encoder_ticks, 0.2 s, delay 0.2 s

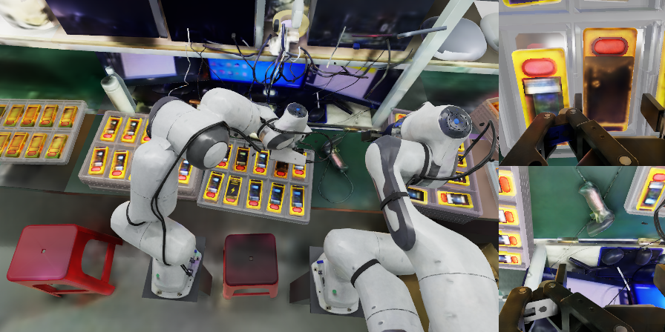R joints -3 -62 -7 -161 -3 126 -9, 346 -354 392, 45 1 -89, -2 100 0, 88. L joints -23 26 -20 -120 15 144 -47, 431 -86 66, 0 0 -100, 12 99 0, 63. Camera -186 32 1152, 47 2 -88, 8 -100 2
2016,1339,1965,215,2014,3478,1950,88,1783,2349,1826,687,2221,3682,1514,63

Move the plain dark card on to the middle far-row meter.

2016,1339,1965,215,2014,3478,1950,88,1779,2356,1830,687,2222,3687,1512,64
